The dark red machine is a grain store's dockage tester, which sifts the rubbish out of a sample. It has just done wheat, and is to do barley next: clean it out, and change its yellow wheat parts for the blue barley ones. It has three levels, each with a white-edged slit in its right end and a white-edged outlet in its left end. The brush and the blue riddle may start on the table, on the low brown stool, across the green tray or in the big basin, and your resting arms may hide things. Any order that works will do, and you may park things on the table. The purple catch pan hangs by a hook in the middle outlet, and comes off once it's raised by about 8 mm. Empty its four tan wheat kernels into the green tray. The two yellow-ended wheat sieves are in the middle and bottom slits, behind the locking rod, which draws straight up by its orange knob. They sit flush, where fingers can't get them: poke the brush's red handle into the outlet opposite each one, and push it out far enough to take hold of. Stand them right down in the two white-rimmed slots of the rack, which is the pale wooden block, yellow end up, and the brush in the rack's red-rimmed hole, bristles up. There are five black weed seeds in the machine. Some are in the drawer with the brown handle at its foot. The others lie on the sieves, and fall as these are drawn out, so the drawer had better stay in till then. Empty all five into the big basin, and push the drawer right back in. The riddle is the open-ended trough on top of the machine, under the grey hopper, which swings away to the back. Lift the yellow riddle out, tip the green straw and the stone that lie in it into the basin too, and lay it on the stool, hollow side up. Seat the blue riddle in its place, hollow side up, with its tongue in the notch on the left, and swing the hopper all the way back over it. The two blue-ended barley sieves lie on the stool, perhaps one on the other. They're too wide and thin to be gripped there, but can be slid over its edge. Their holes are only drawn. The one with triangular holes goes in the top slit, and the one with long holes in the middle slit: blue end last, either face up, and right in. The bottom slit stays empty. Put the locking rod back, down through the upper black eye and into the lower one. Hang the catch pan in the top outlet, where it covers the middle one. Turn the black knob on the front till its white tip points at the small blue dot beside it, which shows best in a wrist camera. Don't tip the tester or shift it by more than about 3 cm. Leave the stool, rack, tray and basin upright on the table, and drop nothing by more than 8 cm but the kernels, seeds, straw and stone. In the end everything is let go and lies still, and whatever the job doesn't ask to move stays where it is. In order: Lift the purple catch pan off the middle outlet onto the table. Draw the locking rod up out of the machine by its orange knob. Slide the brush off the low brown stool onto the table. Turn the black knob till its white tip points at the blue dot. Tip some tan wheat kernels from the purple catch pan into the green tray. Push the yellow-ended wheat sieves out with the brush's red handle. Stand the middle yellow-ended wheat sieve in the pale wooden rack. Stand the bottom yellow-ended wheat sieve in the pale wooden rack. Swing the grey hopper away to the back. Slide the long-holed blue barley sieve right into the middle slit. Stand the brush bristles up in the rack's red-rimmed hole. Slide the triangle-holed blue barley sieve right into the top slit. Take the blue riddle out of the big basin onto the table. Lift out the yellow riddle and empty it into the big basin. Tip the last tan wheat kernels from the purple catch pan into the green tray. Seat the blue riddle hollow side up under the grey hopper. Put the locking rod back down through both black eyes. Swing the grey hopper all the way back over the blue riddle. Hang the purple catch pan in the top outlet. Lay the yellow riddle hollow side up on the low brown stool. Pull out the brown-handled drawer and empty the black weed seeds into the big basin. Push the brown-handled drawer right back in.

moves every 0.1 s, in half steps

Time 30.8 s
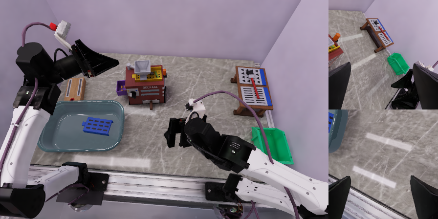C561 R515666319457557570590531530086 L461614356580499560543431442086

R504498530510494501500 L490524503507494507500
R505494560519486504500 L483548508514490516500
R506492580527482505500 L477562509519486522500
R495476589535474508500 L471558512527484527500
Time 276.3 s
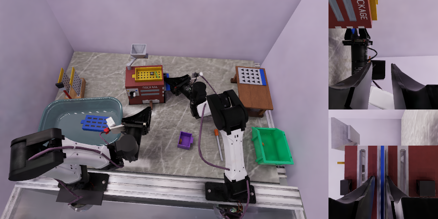C561 R504690399434498575498600501016 L484669343506498600499400498026

R500506498
R500506498
R500506498
R529506503
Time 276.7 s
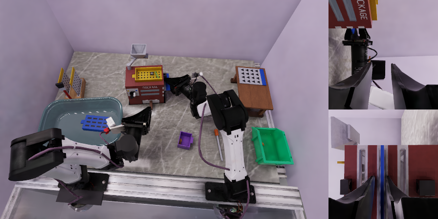C561 R504691399433498574498600501016 L484669343506498600499400498026

R559506505
R557506505
R569504508
R567504504500506498500
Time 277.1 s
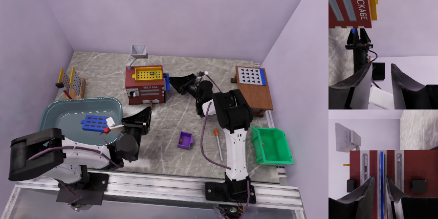C561 R512691400433499574499600500016 L484669343506498600499400498026

R558504499
R538500497
R522494497
R512492497532504466500
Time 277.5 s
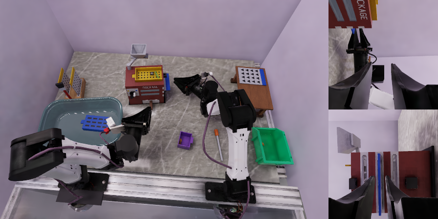C561 R517692400432500574500600499016 L484669343506498600499400498026

R508492497562506432500
R510490499589508405500
R510482499605508389500
R508474501617508381500
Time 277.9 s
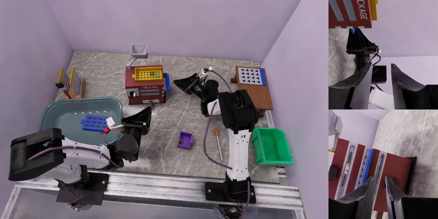C561 R517694400432501573537587533016 L484669343506498600499400498026

R506476501620508377500
R506482503620510375500
R511488505618512373500
R514486498583522403500
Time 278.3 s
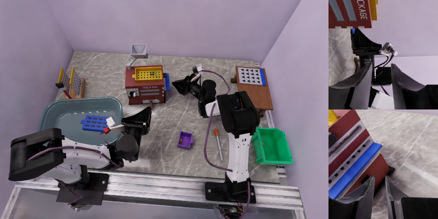C561 R516693399430501571569528567016 L484669343506498600499400498026

R513482490553532435500
R515478492528532466500
R519476494514536482500
R524476495507538491500
